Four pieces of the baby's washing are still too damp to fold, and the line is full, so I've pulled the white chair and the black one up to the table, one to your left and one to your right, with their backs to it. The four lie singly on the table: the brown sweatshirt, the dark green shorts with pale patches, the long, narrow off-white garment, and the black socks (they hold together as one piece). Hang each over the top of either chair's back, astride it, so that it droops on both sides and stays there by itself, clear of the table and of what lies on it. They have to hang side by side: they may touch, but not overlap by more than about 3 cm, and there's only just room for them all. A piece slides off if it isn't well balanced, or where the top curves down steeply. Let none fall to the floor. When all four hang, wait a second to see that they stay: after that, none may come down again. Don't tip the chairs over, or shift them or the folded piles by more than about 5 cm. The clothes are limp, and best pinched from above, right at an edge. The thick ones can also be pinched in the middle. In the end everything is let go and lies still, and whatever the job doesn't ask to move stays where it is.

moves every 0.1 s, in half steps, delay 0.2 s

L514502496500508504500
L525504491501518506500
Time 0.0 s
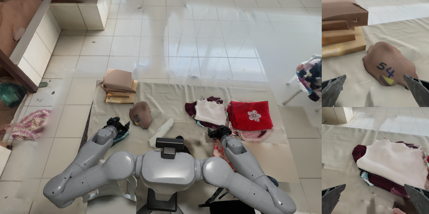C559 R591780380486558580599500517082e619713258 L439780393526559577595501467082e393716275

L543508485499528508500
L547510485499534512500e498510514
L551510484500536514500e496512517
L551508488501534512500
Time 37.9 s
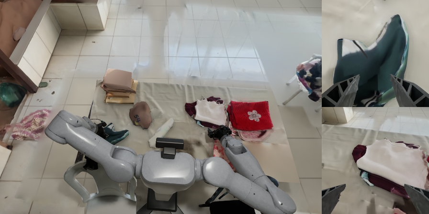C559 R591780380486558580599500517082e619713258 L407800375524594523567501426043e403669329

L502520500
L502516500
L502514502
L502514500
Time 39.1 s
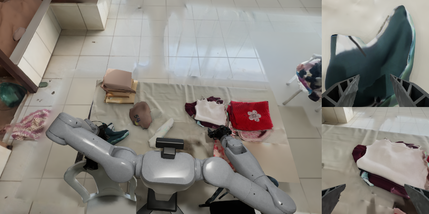C559 R591780380486558580599500517082e619713258 L407808375524594523567500426043e400675330

L502506500500502498500
L504510498500506498500
L504508498
L504508500500504500500
L504508500500506500500
L504508500
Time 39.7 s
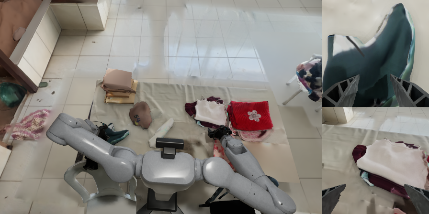C559 R591780380486558580599500517082e619713258 L407809375525594522565500424043e400677330

L502508500
L502510498
L500508498
L500508500
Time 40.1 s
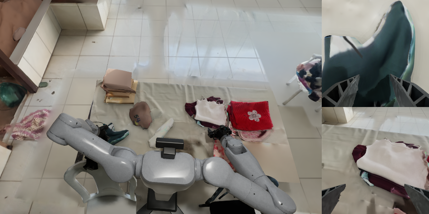C559 R591780380486558580599500517082e619713258 L408811375526594521563500422043e399678331

L500510500
L500508500
L500500500
L500500500
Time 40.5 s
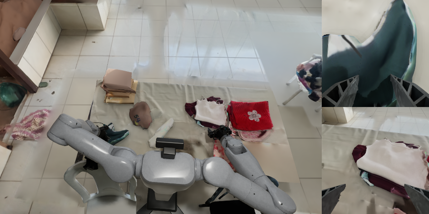C559 R591780380486558580599500517082e619713258 L408812375526594521563500422044e399680331

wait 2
L500502500500500500492
L500502500500500500492
L500506500500500500494
L500510498
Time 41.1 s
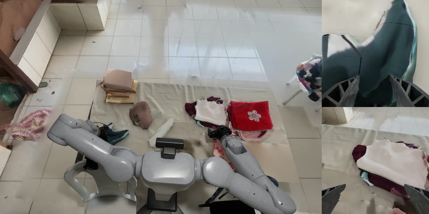C559 R591780380486558580599500517082e619713258 L408812375526594521563500422040e399680331

L500514498
L500510498
L500504498500500500463
L500502496500500500463
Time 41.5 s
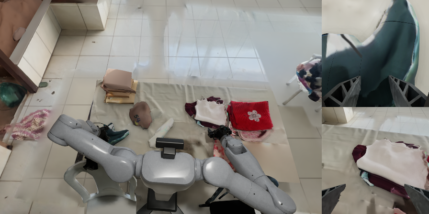C559 R591780380486558580599500517082e619713258 L408814375526594522563500422037e398681331

L500502496500500500467
L500502496498500500467
L500502496498500500467
hold
hold
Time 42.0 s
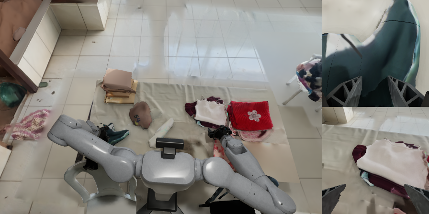C559 R591780380486558580599500517082e619713258 L408814375526594522563501422033e398681331

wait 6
L500478496
L500454496
L502432502
L502426504
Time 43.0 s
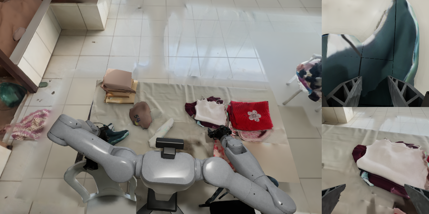C559 R591780380486558580599500517082e619713258 L408812374526594521563500422033e399679331

L504418496
L507410489
L510400479
L513392470
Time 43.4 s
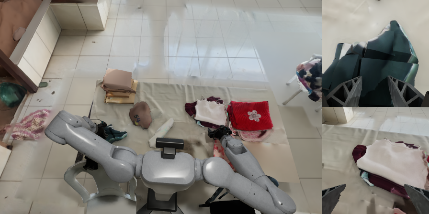C559 R591780380486558580599500517082e619713258 L409795373526594520563499422033e406664326

L513396468507512505490
L513404470510522513490
L509432477510526517490
L506456485512530519490
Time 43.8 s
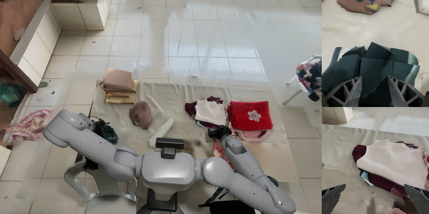C559 R591780380486558580599500517082e619713258 L411778368525594521558503419033e415651319

L505474489512530519490
L505480491512530519490
L505484493512530517490
L506486495512530517490
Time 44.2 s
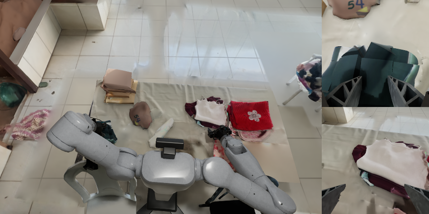C559 R591780380486558580599500517082e619713258 L412769365517596524538517409033e424642313

L504486498512532517490
L506484495510532515490
L506484497510532513490
L506484497511534513490
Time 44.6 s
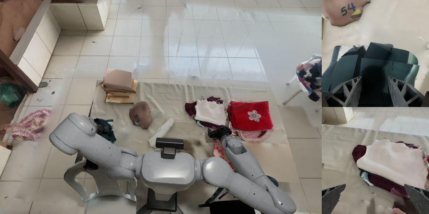C559 R591780380486558580599500517082e619713258 L412767364511595529513528405033e428639309

L506484497511534511490
L506484497509532511490
L506484499509534511490
L508484497509536509490
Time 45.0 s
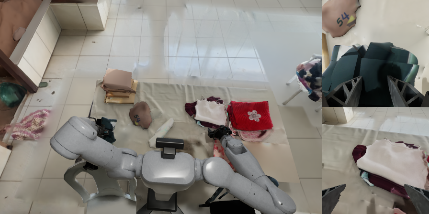C559 R591780380486558580599500517082e619713258 L413764363510594534483535408033e431638304

L509484495509534507490
L511484493507534507490
L513484490507536505490
L515484490507536505490e492506461
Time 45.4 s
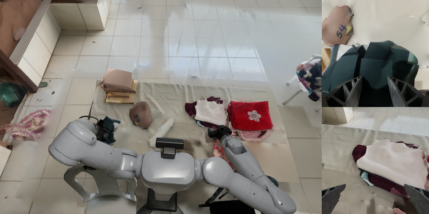C559 R591780380486558580599500517082e619713258 L415761362512593536460538416033e431638300

L517486488504534504490
L521486488502536504490
L518486484502536504490
L518486484500536502490
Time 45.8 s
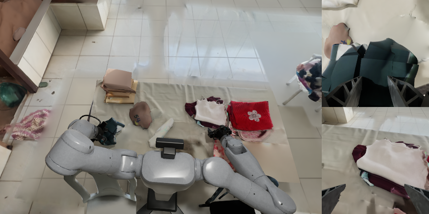C559 R591780380486558580599500517082e619713258 L418759360518592534438537431033e430638293

L520486480498536502490
L520484482498538502490
L522484479496538502490
L522484477496536502490
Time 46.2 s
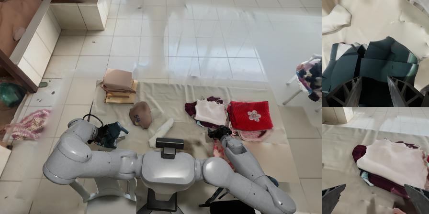C559 R591780380486558580599500517082e619713258 L422756355524593527421535450033e429640287

L521484473494536503490
L521484471492536501490
L521484470490536501490e513492505
L519484472488536501490e522484516
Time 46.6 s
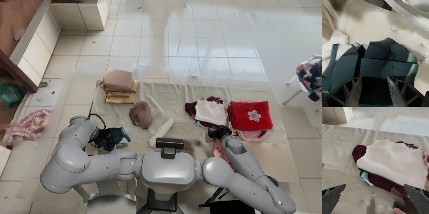C559 R591780380486558580599500517082e619713258 L426754349528595515410531471033e428641282

L512486464485534506490
L510486465485532506490
L510484467483532506490e522486520
L512484466480532504490e532478533
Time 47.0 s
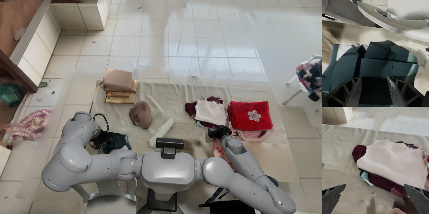C559 R591780380486558580599500517082e619713258 L429751341528596498404528492033e430640284

L506486461479532508490
L504484459479530508490
L506484459477528509490e548478537
L505484457475528509490e568470551
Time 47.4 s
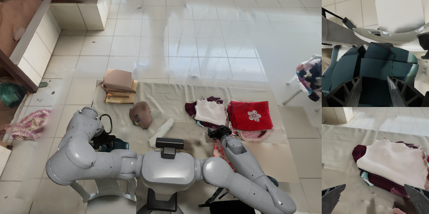C559 R591780380486558580599500517082e619713258 L431748334522595478404524511033e434638288

L500484450472528515490
L501486456473524513490
L501490472483514508490e560488536
L500492478487512508490e573488538
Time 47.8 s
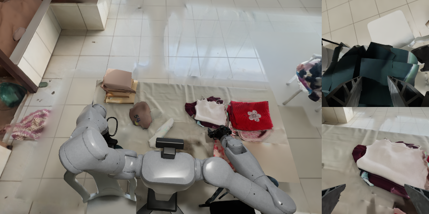C559 R591780380486558580599500517082e619713258 L432744325509591459406521525033e444634294

L497490472485512510490
L499492474485512508490
L500494480489508507490e560498530
L501496488492506505490e568500531
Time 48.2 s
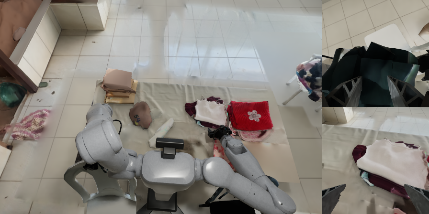C559 R591780380486558580599500517082e619713258 L432743320501586449407520532033e454632300

L496494486493504507490
L496496486492504505490
L498496486492506503490e538504516
L501496488492506503490e542506517
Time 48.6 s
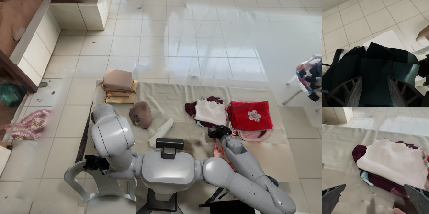C559 R591780380486558580599500517082e619713258 L432742317496583445408519535033e463632304

L498494486493504507490
L499498492496502504490
L500500496
hold
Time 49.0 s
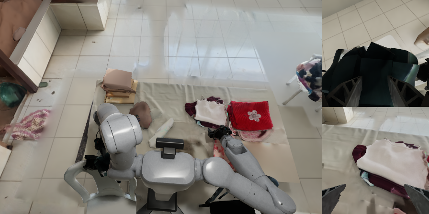C559 R591780380486558580599500517082e619713258 L432741315492581442409518538033e469633307

hold
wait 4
L500526502
L503552506500500502490
L512558517498500504490
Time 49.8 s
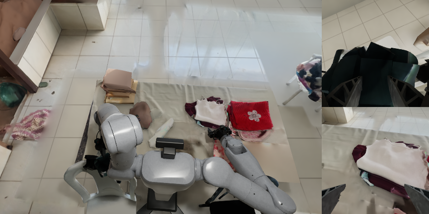C559 R591780380486558580599500517082e619713258 L432742315491581442409517538033e469633308

L517554528501502506490e517520577
L519542544501502506490e534524569
L518530550501502508490
L513538541503502512490
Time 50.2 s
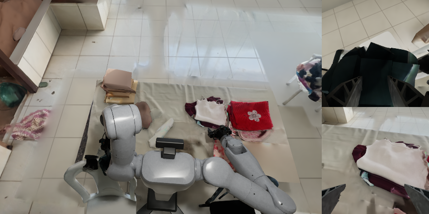C559 R591780380486558580599500517082e619713258 L435754321489581443408514537033e469636321

L507548525504502514490
L503532508501502508490
L498528496499502508490
L495532492499500512490e506518532
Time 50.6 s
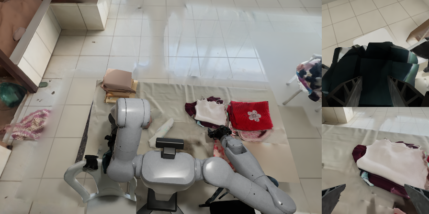C559 R591780380486558580599500517082e619713258 L437761327483582445408506538033e475641330

L496530486495502513490e502518532
L501520490496502504490
L499514490496500504490
L497514490497500506490
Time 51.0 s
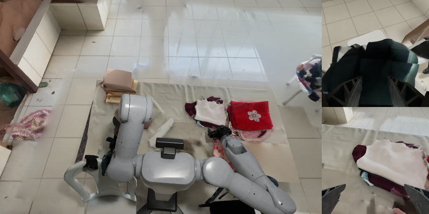C559 R591780380486558580599500517082e619713258 L437767326476580444408500539033e477644336

L495514489497500506490e494508517
L495510491e485504512
L501510492498500502490
L499510494
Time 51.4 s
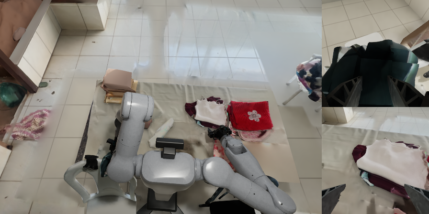C559 R591780380486558580599500517082e619713258 L436769324474578443408497538033e477647339

L497508492498502504490e491506511
L497508492498500504490e487504511
L502506496
hold
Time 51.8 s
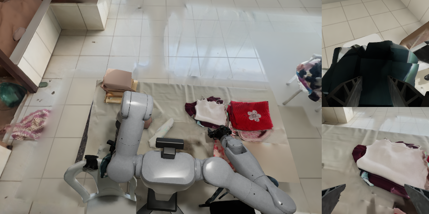C559 R591780380486558580599500517082e619713258 L435771323471577443408494539033e477647341

hold
hold
hold
hold
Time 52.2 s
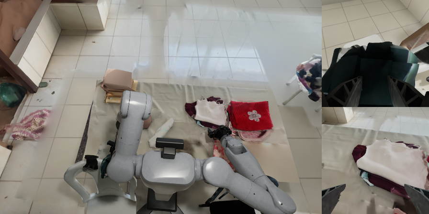C559 R591780380486558580599500517082e619713258 L435771322471576442408494539033e476648342

hold
L500504500
L500508500
L500512500
L498508502
L498508500e485502510
L500510500e483504510
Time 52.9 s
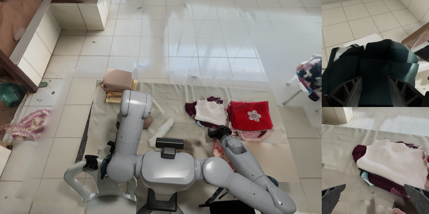C559 R591780380486558580599500517082e619713258 L435773322471576442408494539033e476649343

L504512500
L502512500
L502512500
L500500500
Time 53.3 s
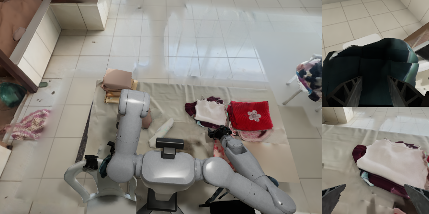C559 R591780380486558580599500517082e619713258 L435775322471576442408494539033e474650345

L500500500
hold
hold
hold
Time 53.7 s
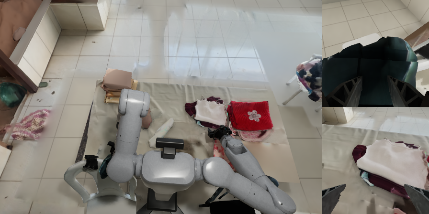C559 R591780380486558580599500517082e619713258 L435775322471576442408494539033e474650346

hold
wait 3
L500500498500500500514
L500500500500500500513
L500500500500500500512
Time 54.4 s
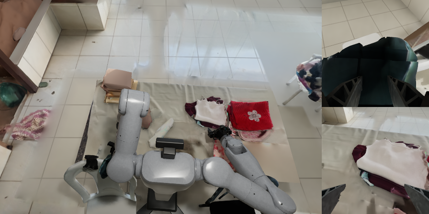C559 R591780380486558580599500517082e619713258 L435775322471577443408494539033e474650346

hold
hold
hold
hold
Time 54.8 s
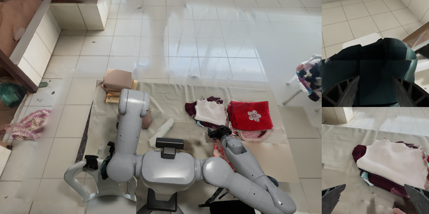C559 R591780380486558580599500517082e619713258 L435775322471577443408494539044e474650346

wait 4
L502484504
L505470509
L510454519
L513444525
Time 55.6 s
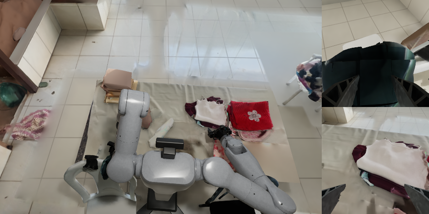C559 R591780380486558580599500517082e619713258 L435773322471576442408494539045e473649344

L530454535509490491500
L547468543514480484500
L553488542518476480500e494482468
L553504538520474478500e506492481
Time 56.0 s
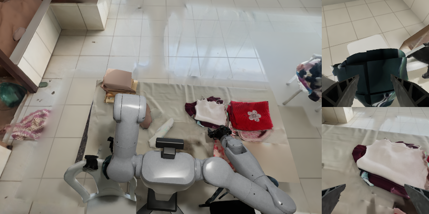C559 R591780380486558580599500517082e619713258 L441763327479579442405498532045e471642334

L546508533518472480500
L546508533516472480500
L546510537518472480500
L547510539518470482500e500500500
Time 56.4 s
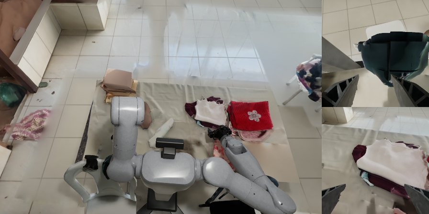C559 R591780380486558580599500517082e619713258 L450764333499586450402508516045e470640331

L545508539516468482500e504502504
L540508538514470484500
L536510538514470484500
L537510540512468485500
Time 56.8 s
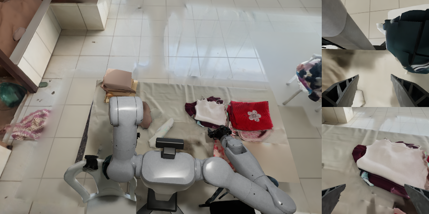C559 R591780380486558580599500517082e619713258 L461766342523591465403523493045e468640331

L535510540513466487500
L533508543513466487500
L531508543511466489500
L529508545511466489500
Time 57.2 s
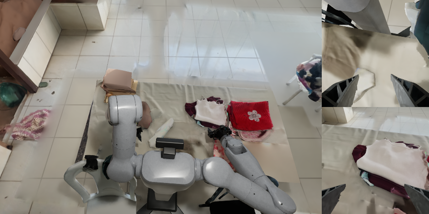C559 R591780380486558580599500517082e619713258 L467768350538590479409533476045e468641333

L525506547511466491500
L521506548509466491500
L519506548507466491500e497506512
L519506548507464493500e499506510
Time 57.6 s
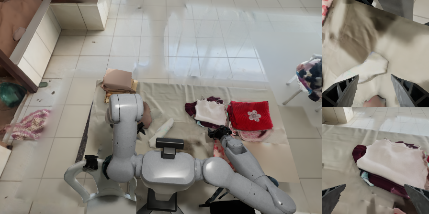C559 R591780380486558580599500517082e619713258 L473769360548588497421542457045e468642336

L523506546507464493500
L523508542505466493500
L521508542504466496500
L521508542502466496500
